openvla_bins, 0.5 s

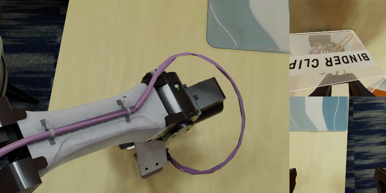R 359 -58 519, 4 -23 97, 100 6 -2, 90. L -31 45 767, -30 6 95, -89 35 -30, 20. Camera 789, 0 -27 -96

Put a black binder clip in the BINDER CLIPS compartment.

128 128 128 128 128 128 255 128 129 128 128 128 128 99
